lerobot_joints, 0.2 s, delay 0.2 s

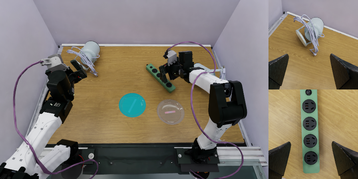R joints 9 102 65 -6 -19 -17, 445 -186 88, 63 43 -65, 57 -82 1, 83. L joints -12 51 39 6 -23 -17, 341 298 264, 97 21 -10, 23 -94 26, 83. Camera -140 16 854, 53 -1 -85, -1 -100 1
{"right_j1.pos": 9.5, "right_j2.pos": 101.9, "right_j3.pos": 65.3, "right_j4.pos": -6.3, "right_j5.pos": -19.2, "right_j6.pos": -17.2, "right_grip.pos": 100, "left_j1.pos": -11.9, "left_j2.pos": 50.8, "left_j3.pos": 39.0, "left_j4.pos": 5.8, "left_j5.pos": -23.4, "left_j6.pos": -17.4, "left_grip.pos": 100}

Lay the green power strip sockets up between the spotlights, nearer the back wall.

{"right_j1.pos": 9.8, "right_j2.pos": 101.9, "right_j3.pos": 65.7, "right_j4.pos": -6.3, "right_j5.pos": -19.5, "right_j6.pos": -17.3, "right_grip.pos": 100, "left_j1.pos": -11.9, "left_j2.pos": 50.8, "left_j3.pos": 39.0, "left_j4.pos": 5.8, "left_j5.pos": -23.4, "left_j6.pos": -17.4, "left_grip.pos": 100}
